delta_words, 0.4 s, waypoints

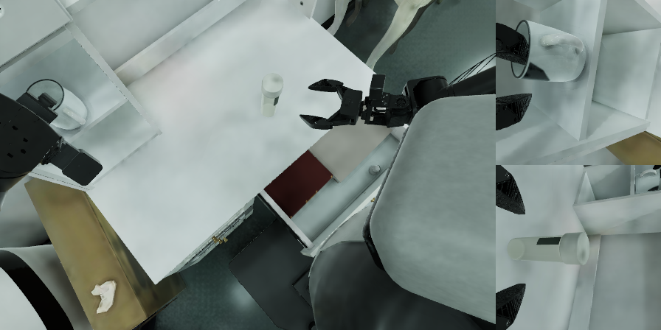R 159 742 392, -90 31 30, 32 0 95, 91. L -441 526 251, -52 73 44, -64 1 -77, 39. Camera 865, 0 97 26, 100 0 0

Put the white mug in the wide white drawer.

R right 0 tipaway 0 open 1 L left 6 down 7 away 7 tipaway 0 close 39
